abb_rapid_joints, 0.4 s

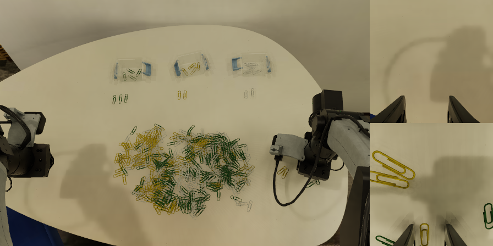R joints -6 100 58 -47 1 -80, 291 -266 15, 2 -2 -100, 96 -28 2, 27. L joints 30 79 62 -56 9 28, 265 349 129, 33 -1 -94, 0 -100 0, 39. Camera 3 -5 853, 44 4 -90, 2 -100 -4
T_ROB_R: MoveAbsJ [-6.1,99.8,58.3,-47.2,1.0,-80.0], vmax, fine, tool0;
T_ROB_R: g_MoveTo 27.2;
T_ROB_L: MoveAbsJ [29.8,78.7,61.6,-56.1,9.4,28.3], vmax, fine, tool0;
T_ROB_L: g_MoveTo 39.4;

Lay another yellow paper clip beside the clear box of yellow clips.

T_ROB_R: MoveAbsJ [-6.8,99.7,56.9,-48.0,0.1,-80.9], vmax, fine, tool0;
T_ROB_R: g_MoveTo 28.0;
T_ROB_L: g_MoveTo 39.9;
